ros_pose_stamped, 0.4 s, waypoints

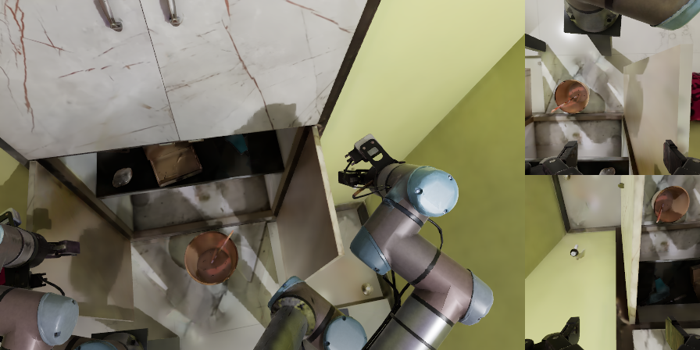R 370 -360 1389, 49 -2 -87, 0 100 -2, 88. L 260 390 1252, 12 0 -99, -7 100 -1, 87. Camera 52 -32 2183, 38 -10 -92, -9 -99 7
right_pose: {position: {x: 0.3697, y: -0.3598, z: 1.3886}, orientation: {x: -0.003, y: 0.967, z: -0.009, w: 0.253}}
right_gripper: {position: 0.0876}
left_pose: {position: {x: 0.2603, y: 0.3897, z: 1.2516}, orientation: {x: -0.033, y: 0.998, z: -0.001, w: 0.058}}
left_gripper: {position: 0.0873}

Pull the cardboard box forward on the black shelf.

left_pose: {position: {x: 0.2218, y: 0.3934, z: 1.2209}, orientation: {x: -0.046, y: 0.999, z: -0.002, w: 0.004}}
